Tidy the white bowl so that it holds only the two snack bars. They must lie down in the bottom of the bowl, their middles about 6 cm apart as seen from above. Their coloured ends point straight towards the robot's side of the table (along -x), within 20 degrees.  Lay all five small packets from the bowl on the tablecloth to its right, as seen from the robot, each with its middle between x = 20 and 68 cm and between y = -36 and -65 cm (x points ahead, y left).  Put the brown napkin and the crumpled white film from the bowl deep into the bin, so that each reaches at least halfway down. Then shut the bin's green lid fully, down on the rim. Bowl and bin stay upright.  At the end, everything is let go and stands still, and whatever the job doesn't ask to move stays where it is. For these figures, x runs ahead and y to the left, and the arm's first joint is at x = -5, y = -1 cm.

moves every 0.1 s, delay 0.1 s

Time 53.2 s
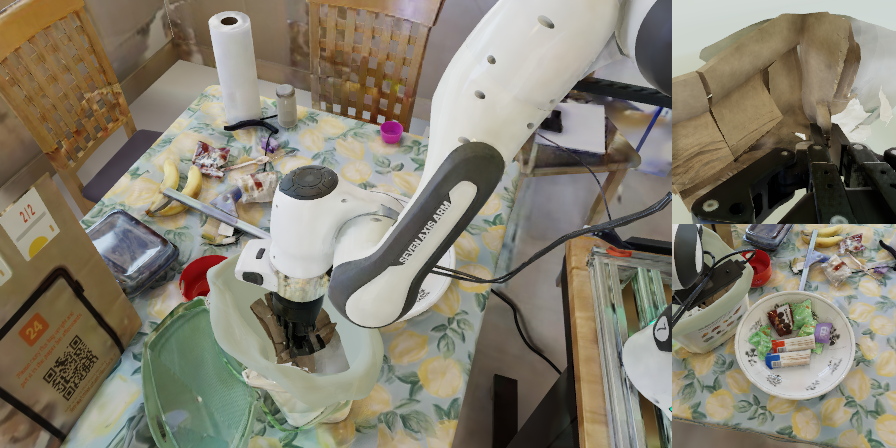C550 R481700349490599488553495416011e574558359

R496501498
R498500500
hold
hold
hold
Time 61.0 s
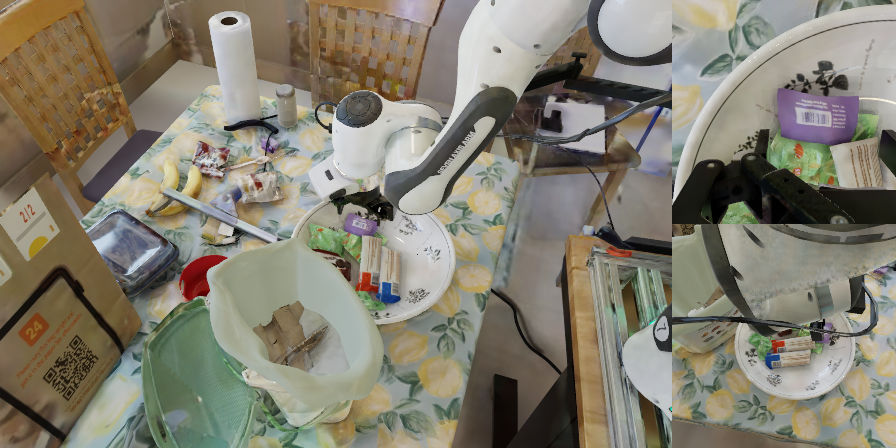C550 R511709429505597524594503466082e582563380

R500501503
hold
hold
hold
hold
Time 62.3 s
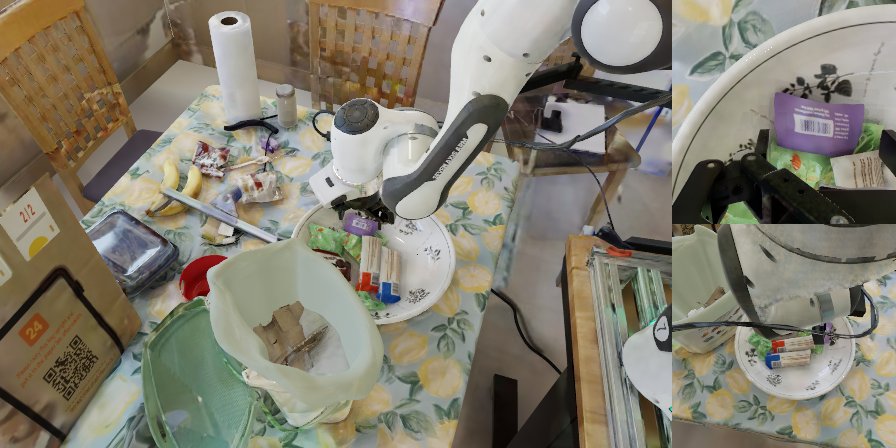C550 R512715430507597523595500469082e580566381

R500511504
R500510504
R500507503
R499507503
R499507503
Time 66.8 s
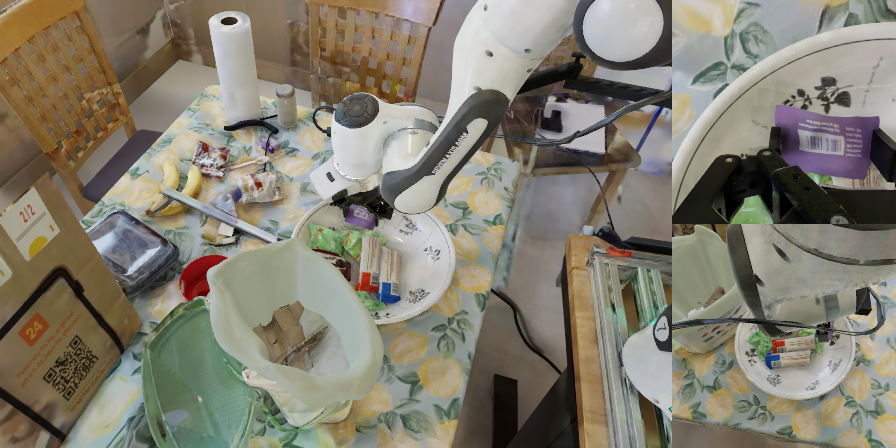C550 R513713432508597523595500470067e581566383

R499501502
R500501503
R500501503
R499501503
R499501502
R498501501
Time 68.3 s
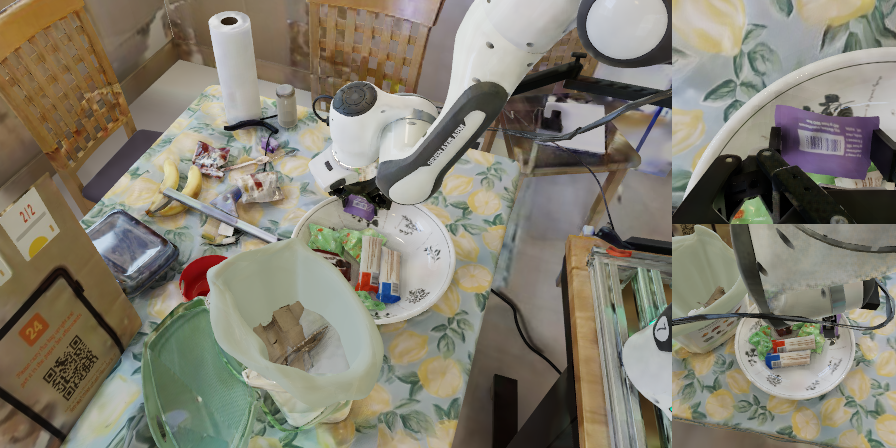C550 R513709438508597524595500468066e582565383

R508483531500503499490
R507491530500504499490
R506497532500505499490
R506500540500506499490
R504503534500504500490
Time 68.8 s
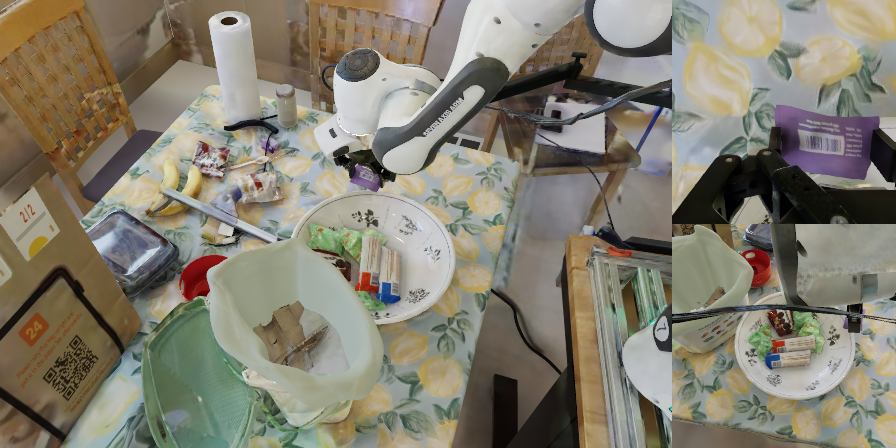C550 R516702451511596526592500461066e585564385

R504506538500505500490
R505507541500506500490
R505506546501507499490
R503506537500505499490
R502507539500505499490
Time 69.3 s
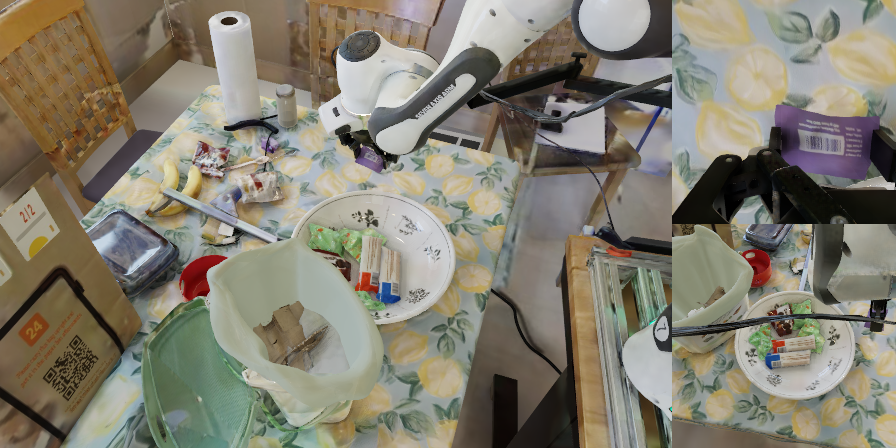C550 R520702466514595527589500454066e585569390

R503508541501505500490
R504508548501506500490
R504508539501505500490
R504517537500504500490
R505526536500504500490
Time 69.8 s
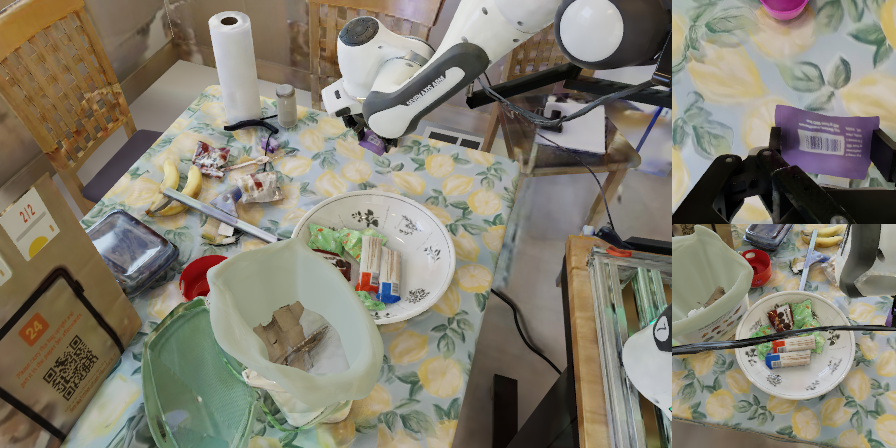C550 R522702479516595528585501447066e585575394

R506533539500504500490
R505528531500503500490
R504532525
R503532519
R503532516
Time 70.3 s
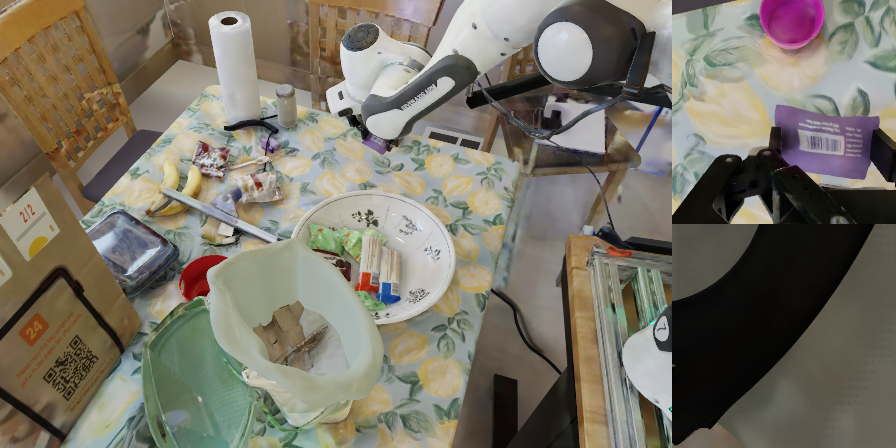C550 R525711489518594528583501444066e583585399

R503530515
R503526514
R502519512
R502516512
R501514511
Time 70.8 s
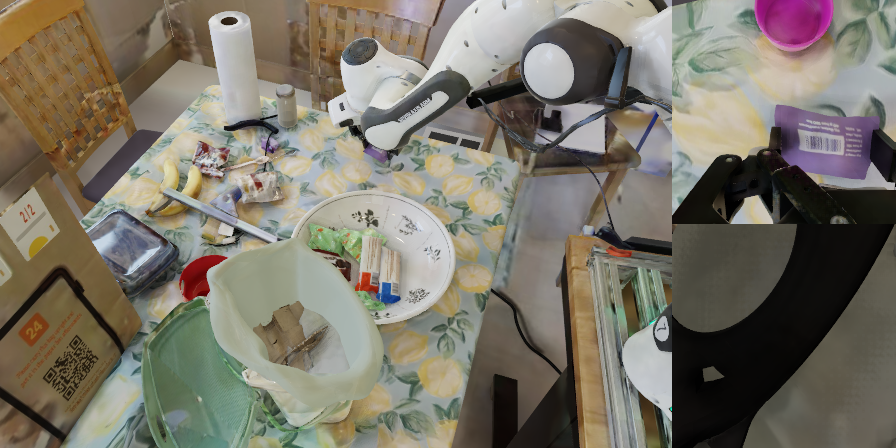C550 R526720491519594528582500443066e582593402

R501513511
R502514510
R502515510
R502515510
R502512509
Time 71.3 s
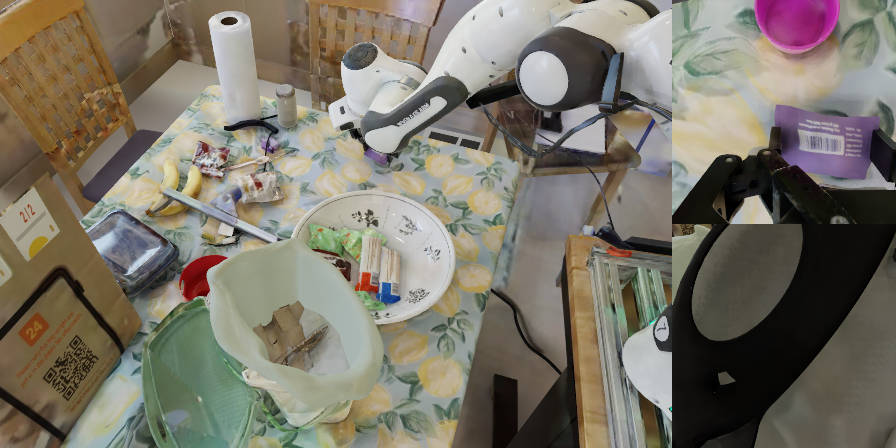C550 R526723492519594527582500443066e582596402

R501509508
R501507508
R501505507
R501505507
R501505506
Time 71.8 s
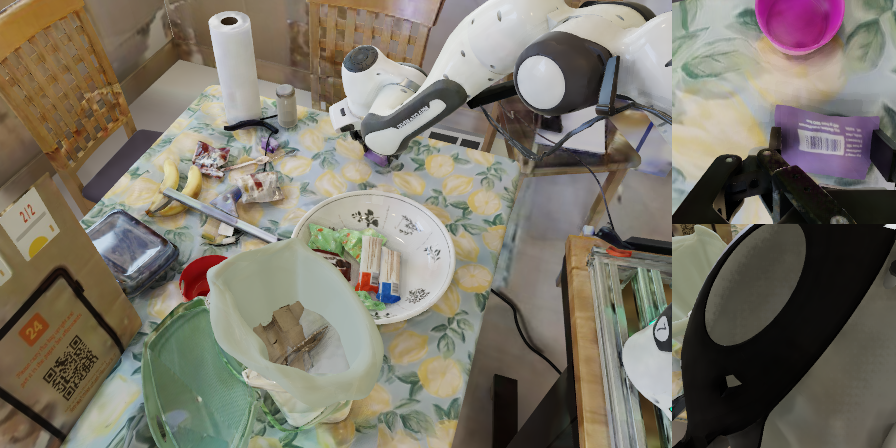C550 R527724493519594528582500443066e582598403

R500504504
R499503501
R497501498
R497499498
R498499498
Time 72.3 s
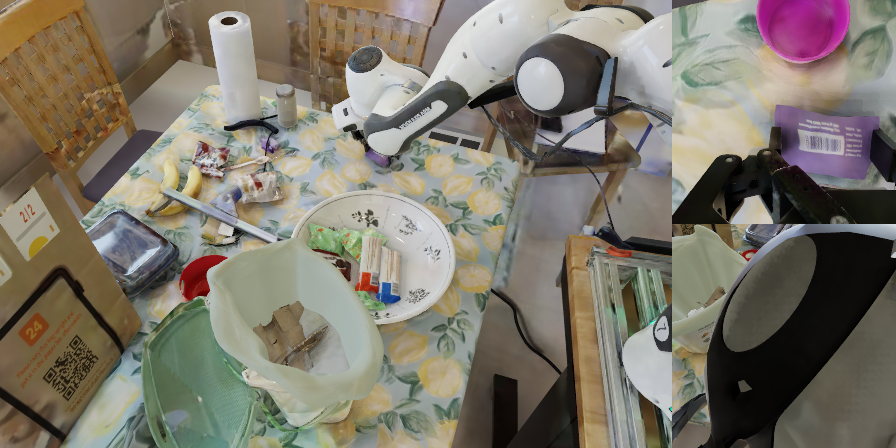C550 R527726495517595528583501444066e583599404

hold
R502499500
R503499500
R502499500
hold
hold
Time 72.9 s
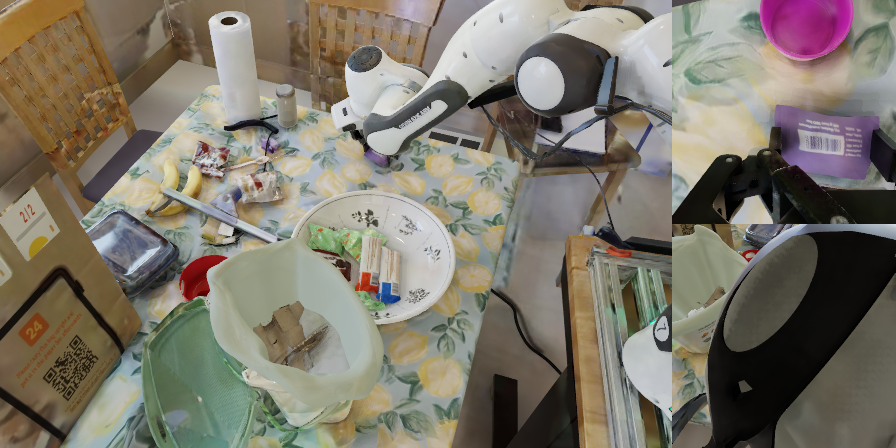C550 R527726495517595528583502444066e583599404

hold
hold
hold
R502499499500501499516
R502499499500501499516
R502499499500501499516
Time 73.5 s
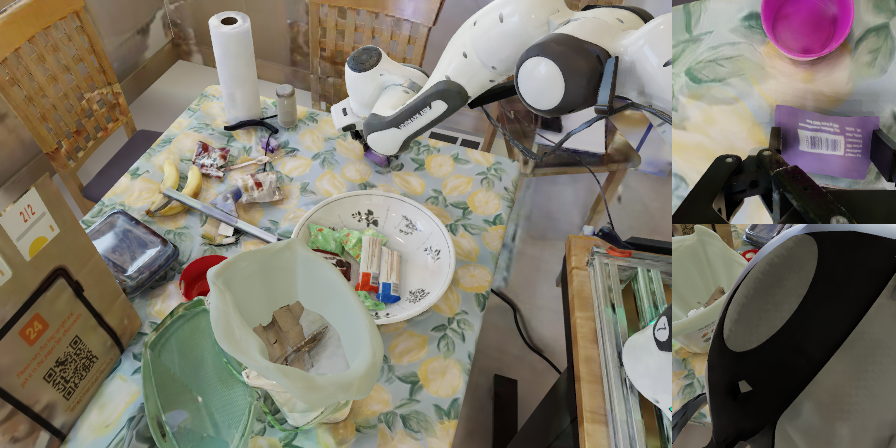C550 R526726495517595528583502444071e583599404

R501499499500500499506
hold
hold
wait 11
R499487496500501500505
R496474492500501500505
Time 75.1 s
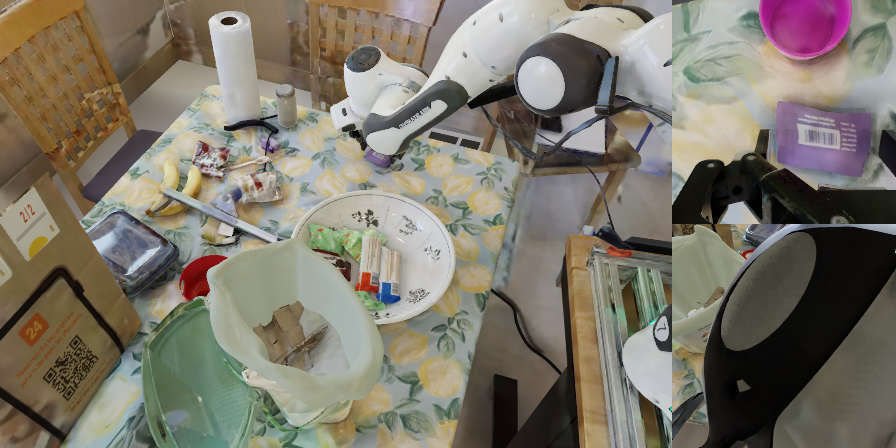C550 R527725495518594528583501444082e583598404

R493455484
R491441474499502501500
R491446463499504503500
R493456455498506505500
R495468450498508506500
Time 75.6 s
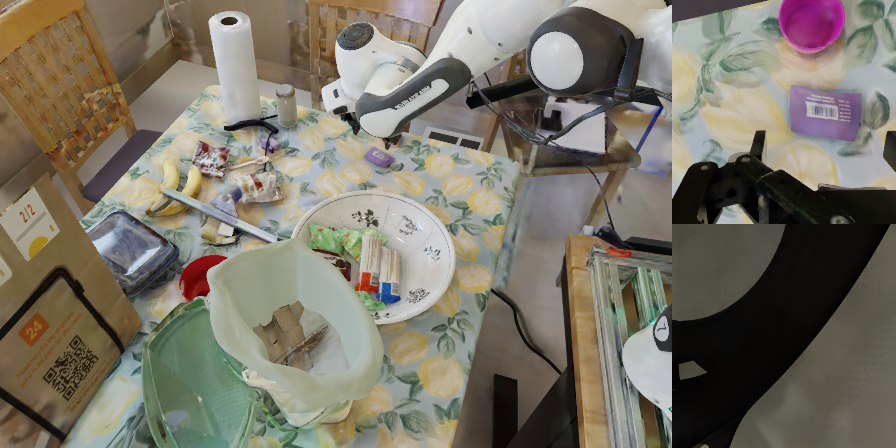C550 R521709491516594529582503443087e583588400

R496483446497509507500
R494492445497511509500
R492498445497511511500
R491500445497512512500
R491500445496512512500
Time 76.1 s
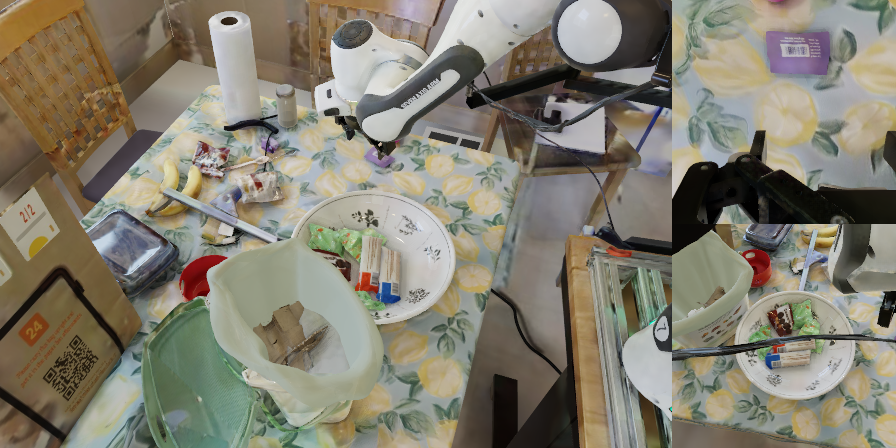C550 R516703474513596526575508435087e584575393

R491499446496513512500
R494498461497510509500
R494497462497510509500
R492497459497511510500
R490497453497512511500
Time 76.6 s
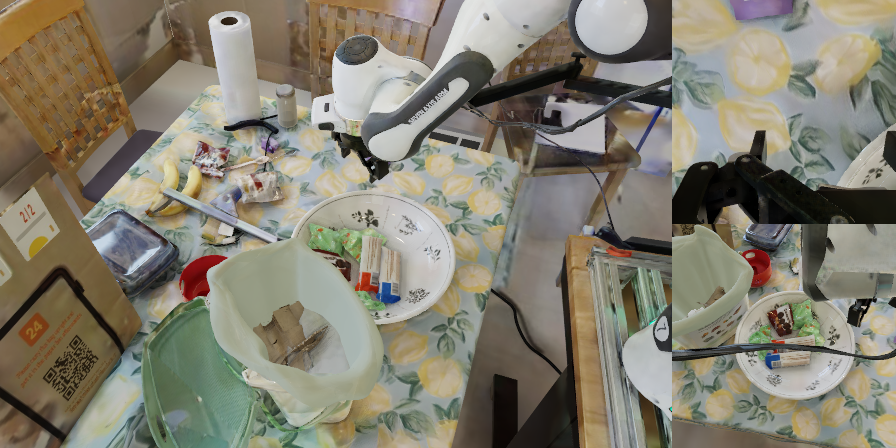C550 R512703458506597523566513426087e584568388

R488498449497512512500
R488497447496513512500
R488496448496513511500
R489496449495513511500
R489495450495513511500
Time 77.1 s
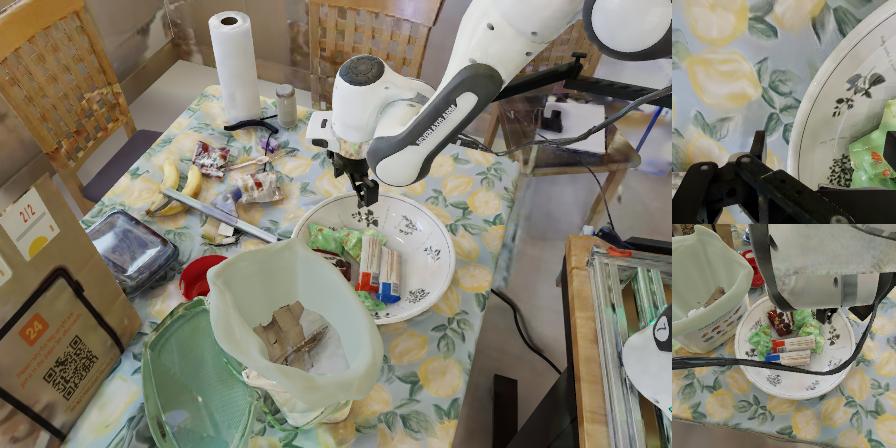C550 R506704440498598520553518417087e583564383

R489496451495514511500
R489496451495514511500
R489496451495514511500
R489497452495514511500
R489501456495513510500
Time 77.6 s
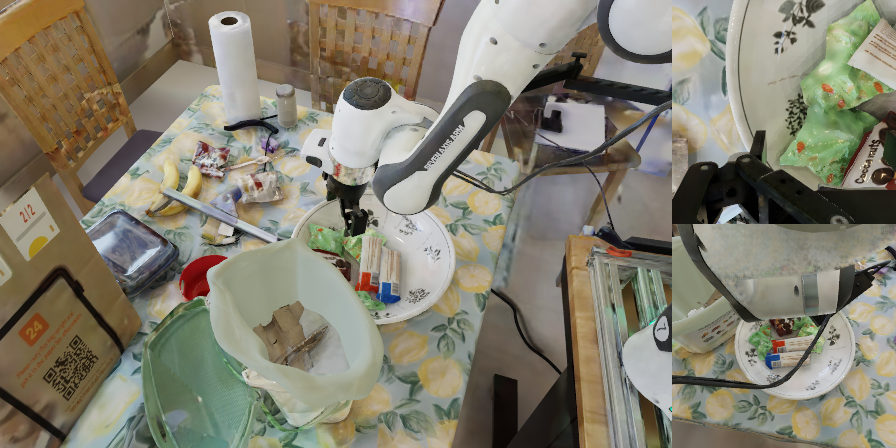C550 R500704422489598516538519409087e582560377

R491504462496512509500
R493506471496511508500
R494506478497510507500
R495505484498509507500
R495506490498507506500
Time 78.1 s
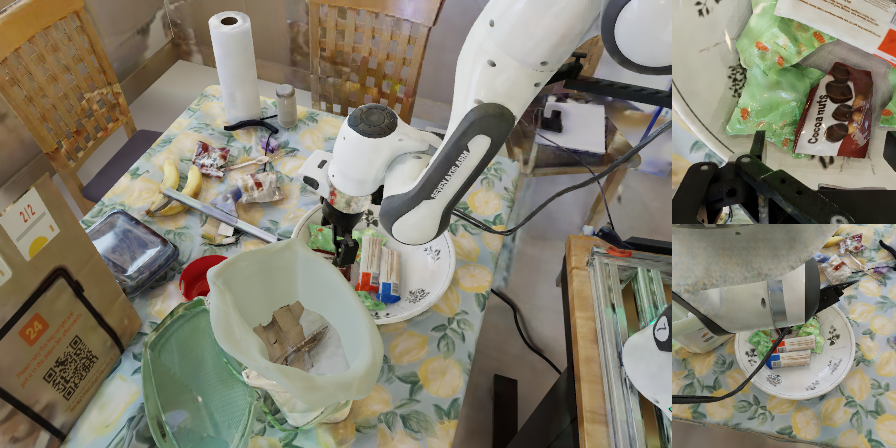C550 R496706407483598512525517405087e579560373

R496507493498506505500
R496508495498506505500
R495509497499505505500
R495511496499505504500
R494511496499505504500
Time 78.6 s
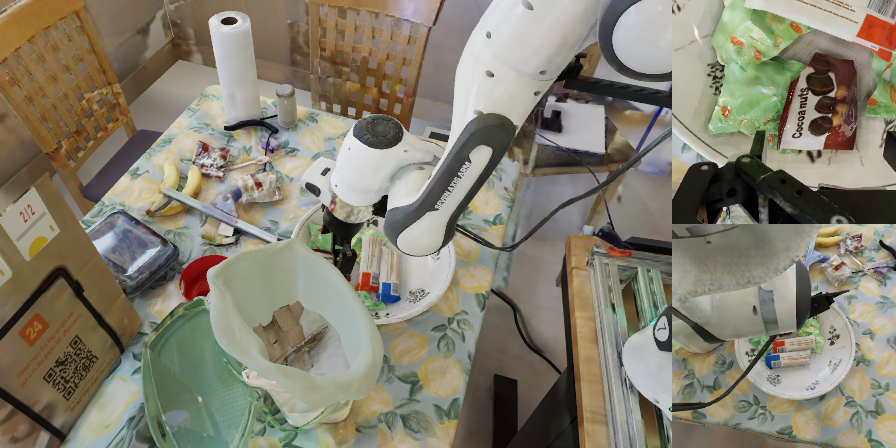C550 R495707404480597512520516403087e578560371

R494510497499504504500
R495508500499503504500
R496506502499503503500
R496504504500503503500
R496503504500503503500
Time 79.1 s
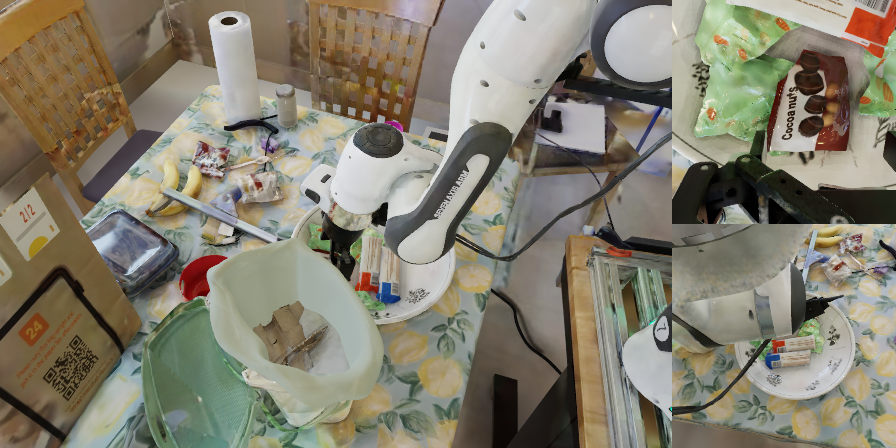C550 R495709402480597511518515403087e576561370

R496503504500502503500
R496503503500502503500
R497504503
R498503502
R499502501
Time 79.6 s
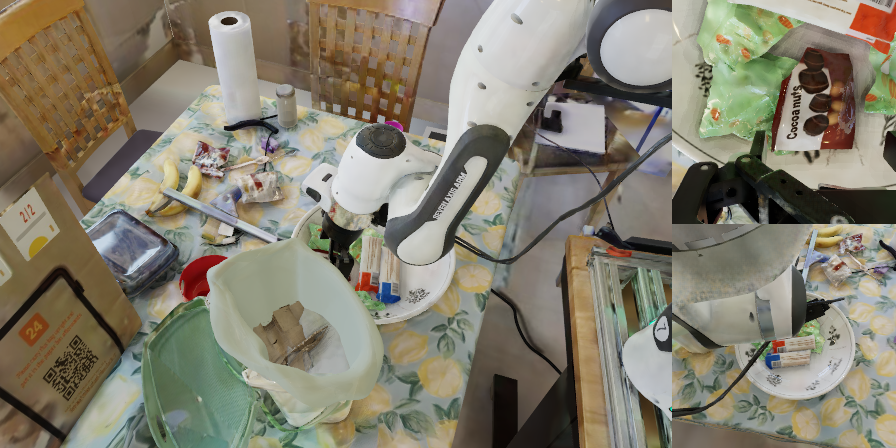C550 R494710403478597512516516403087e576562370

hold
hold
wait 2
R495506501499501504500
R492512502499502507500
R493515502498502506500
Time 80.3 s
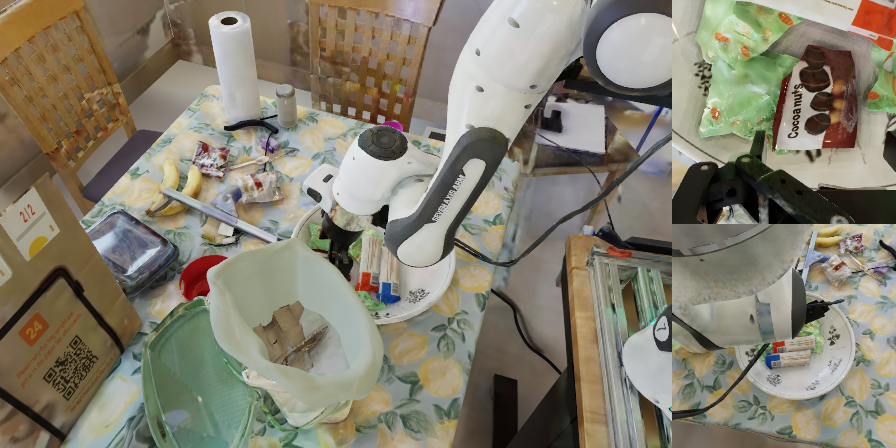C550 R493710403475596512515516402087e575563371

R495518501498501504500
R494517501
R493513503
R493512504
R494508504
